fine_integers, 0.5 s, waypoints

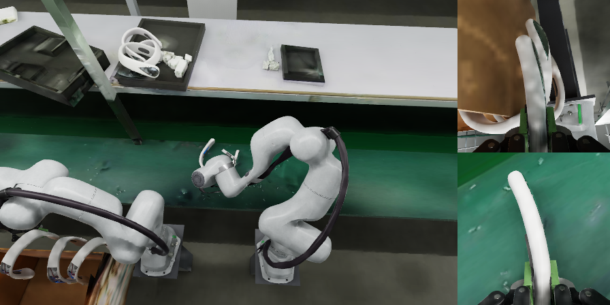R 376 -34 45, 53 -37 -77, -55 -83 2, 18. L -9 787 92, -19 -70 -69, 95 -32 6, 19. Camera -171 -46 1211, 49 2 -87, 5 -100 1
37645,-3426,4504,26509,-7888,9533,1765,-922,78742,9231,20442,14360,-8299,1858

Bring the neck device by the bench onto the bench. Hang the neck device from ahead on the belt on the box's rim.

38109,-2684,3747,26435,-8112,9831,0,-876,79066,-133,20212,14534,-8438,4
